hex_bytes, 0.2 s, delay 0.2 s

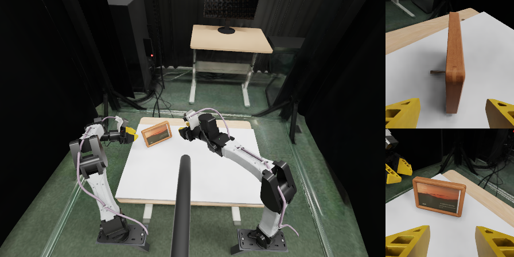R -21 636 545, -65 40 65, 71 0 70, 39. L -311 775 605, 85 35 39, 50 -34 -80, 57. Camera 914, 2 76 64, 100 -3 0

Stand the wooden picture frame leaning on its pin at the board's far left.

80080080080080080093E7FE8007FB80080080062A
